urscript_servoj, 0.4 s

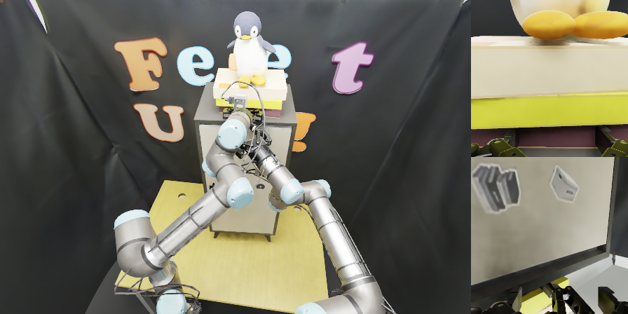R joints 111 -94 88 174 -70 -355, 462 102 935, 73 65 21, -67 74 0, 88. L joints 32 -94 58 -112 -38 -206, 549 93 967, 94 -3 -33, -3 -100 0, 88. Camera -285 6 1500, 72 11 -68, 15 -99 -1
servoj([1.9414, -1.6405, 1.5282, 3.0304, -1.2181, -6.2006]) # right
rq_move(0) # right
servoj([0.5656, -1.6347, 1.0069, -1.9610, -0.6714, -3.5933]) # left
rq_move(0) # left

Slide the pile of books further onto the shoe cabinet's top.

servoj([0.5816, -1.6155, 0.9845, -1.9499, -0.6780, -3.5888]) # left
